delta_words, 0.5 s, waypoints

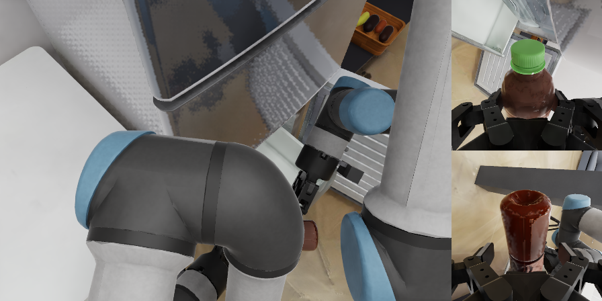R 123 758 235, -43 53 -73, -9 -83 -54, 85. L 39 782 210, 55 45 70, -4 -82 56, 60. Camera 757, 0 89 46, 100 0 0

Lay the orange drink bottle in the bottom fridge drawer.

R left 15 down 20 near 27 tipaway 0 open 1 L right 0 close 40
